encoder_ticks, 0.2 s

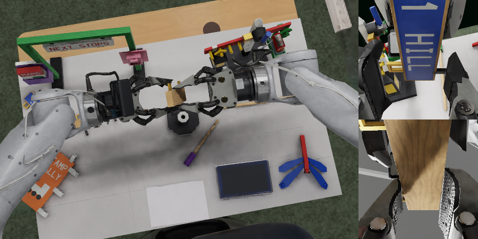R joints -34 -45 24 -87 121 45 27, 416 -4 329, 2 100 -1, -97 2 -24, 30. L joints 31 -52 -14 -73 69 -39 45, 430 8 287, 1 -100 0, -97 -1 -26, 45. Camera 225 27 1186, 17 -3 -99, -17 -98 0
1658,1532,2325,1058,3425,2565,2351,30,2396,1458,1892,1214,2829,1603,2558,45

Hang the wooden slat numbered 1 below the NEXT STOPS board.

1658,1532,2325,1058,3425,2565,2351,10,2396,1452,1893,1212,2828,1603,2556,44
